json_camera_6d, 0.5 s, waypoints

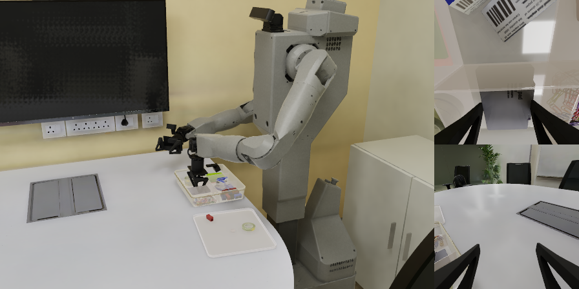R -255 28 2084, -42 40 -82, -91 -14 40, 74. L -89 196 1987, -1 94 33, 34 32 -89, 62. Camera 888, 0 -94 -34
{"right": {"position": [-0.255, 0.028, 2.084], "rotation": [-0.046, -0.908, -0.417, -0.907, -0.137, 0.399], "gripper": 0.074}, "left": {"position": [-0.089, 0.196, 1.987], "rotation": [0.941, -0.099, 0.323, 0.337, 0.315, -0.887], "gripper": 0.062}}

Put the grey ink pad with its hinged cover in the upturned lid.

{"right": {"position": [-0.256, 0.026, 2.082], "rotation": [-0.044, -0.909, -0.415, -0.908, -0.137, 0.396], "gripper": 0.074}, "left": {"position": [-0.089, 0.204, 1.990], "rotation": [0.942, -0.102, 0.320, 0.336, 0.314, -0.888], "gripper": 0.061}}
